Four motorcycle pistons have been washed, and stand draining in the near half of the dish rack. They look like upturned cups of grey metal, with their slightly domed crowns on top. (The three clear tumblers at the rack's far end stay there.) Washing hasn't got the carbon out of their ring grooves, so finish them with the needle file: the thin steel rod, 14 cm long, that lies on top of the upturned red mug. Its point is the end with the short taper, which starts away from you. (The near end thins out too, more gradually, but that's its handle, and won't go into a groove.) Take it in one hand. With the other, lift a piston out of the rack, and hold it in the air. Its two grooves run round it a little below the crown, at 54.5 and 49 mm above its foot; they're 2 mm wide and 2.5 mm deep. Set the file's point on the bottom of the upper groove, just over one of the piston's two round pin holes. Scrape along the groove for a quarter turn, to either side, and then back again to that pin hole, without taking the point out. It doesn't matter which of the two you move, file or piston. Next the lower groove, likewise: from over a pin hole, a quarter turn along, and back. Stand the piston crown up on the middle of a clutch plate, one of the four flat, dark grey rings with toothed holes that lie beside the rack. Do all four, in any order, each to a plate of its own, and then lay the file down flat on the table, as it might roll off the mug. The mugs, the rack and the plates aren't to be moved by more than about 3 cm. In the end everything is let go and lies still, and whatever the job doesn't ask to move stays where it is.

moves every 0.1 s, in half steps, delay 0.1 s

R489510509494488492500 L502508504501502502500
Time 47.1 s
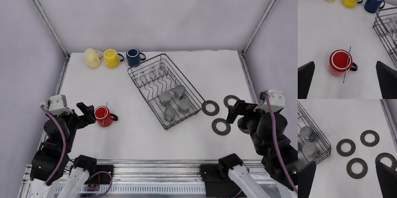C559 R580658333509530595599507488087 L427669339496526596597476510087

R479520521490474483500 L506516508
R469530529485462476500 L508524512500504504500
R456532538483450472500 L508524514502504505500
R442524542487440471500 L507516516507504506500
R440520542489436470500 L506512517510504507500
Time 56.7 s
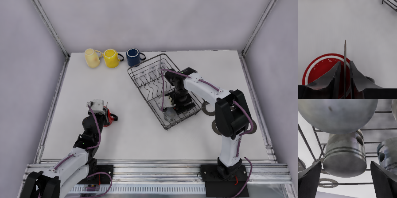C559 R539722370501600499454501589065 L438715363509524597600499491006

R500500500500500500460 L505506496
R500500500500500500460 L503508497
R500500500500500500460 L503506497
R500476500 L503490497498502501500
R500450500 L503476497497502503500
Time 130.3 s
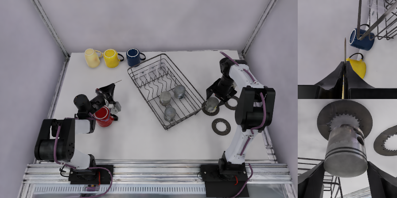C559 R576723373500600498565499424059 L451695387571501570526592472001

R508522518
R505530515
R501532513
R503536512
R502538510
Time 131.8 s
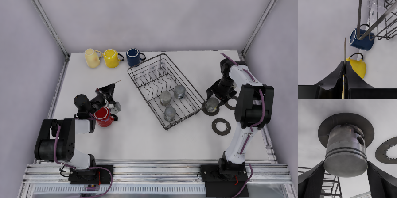C559 R577727375499600498566499424059 L451695387571501570526592472001

R501504497
R501504497
R499504498
R501504497
R501504497500500500518
R499504498500500500518
R499504498500500500517
R502496504
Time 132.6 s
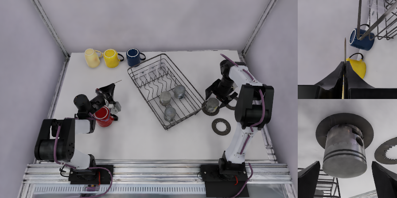C559 R577728374499600497566499425075 L451695387571501570526592472001

R501494506
R500494504
R500494504
R502448504502494499500
R500400504502490499500
R501362506502474499500
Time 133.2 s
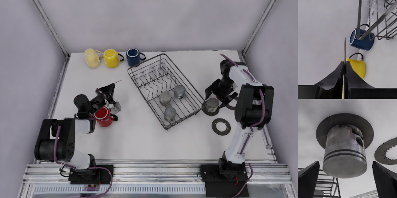C559 R577727375499600498566499425076 L451695387571501570526592472001

R498346496500460500500
R487370475493448499500
R474400457488442499500
R452448447484438498500
R437478447484438498500
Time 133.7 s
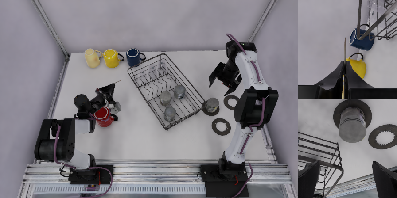C559 R577702379499600505581503442076 L451695387571501570526592472001

R429494455488438499500
R431496463493440499500
R432496465495440498500
R433496462496442500500
R434496462496442500500
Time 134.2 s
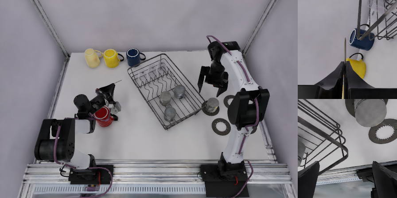C559 R564702374499600500597501476076 L451695387571501570526592472001

R434496462497442499500
R435492463497442499500
R433492464498442501500
R434492466500442500500
R437492467500442500500
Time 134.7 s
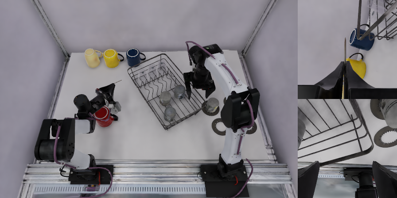C559 R550702369500600499599500511076 L451695387571501570526592472001

R435492468500442500500
R434492471500442500500
R433492473500442500500
R433494478500442500500
R434494479500442500500
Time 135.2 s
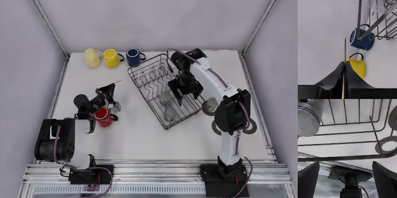C559 R537702364500600499589501545076 L451695387571501570526592472001

R433496478497442499500
R435494477497442499500
R437494478497446499500
R456494480497458499500
R471504485499470498500
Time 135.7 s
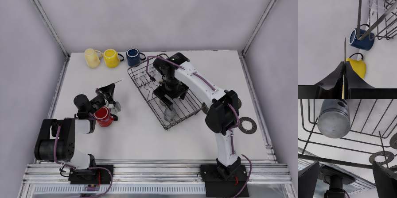C559 R524703361500600499568501573076 L451695387571501570526592472001

R483514488499480498500
R487520491500484500500
R490524492497488499500
R488524492500488500500
R484518494501490502500
